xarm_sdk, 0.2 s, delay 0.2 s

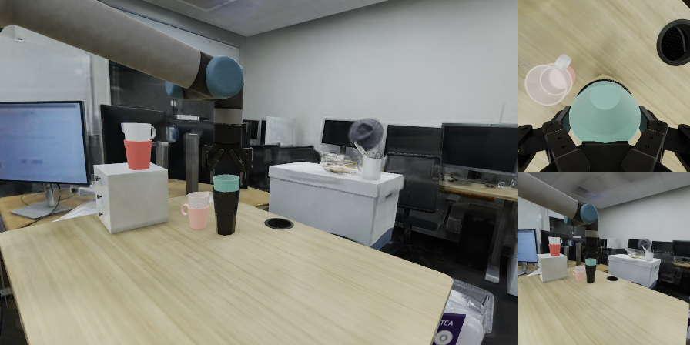R 688 -98 154, 0 0 -100, 54 -84 0, 72. Camera 141 -589 329, 80 56 -20, 58 -81 5
arm.set_servo_cartesian([688.2, -97.5, 154.0, 179.9, -0.2, 32.4])
arm.set_gripper_position(719)

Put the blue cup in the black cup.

arm.set_servo_cartesian([688.4, -97.5, 153.8, 179.9, -0.2, 32.4])
arm.set_gripper_position(850)
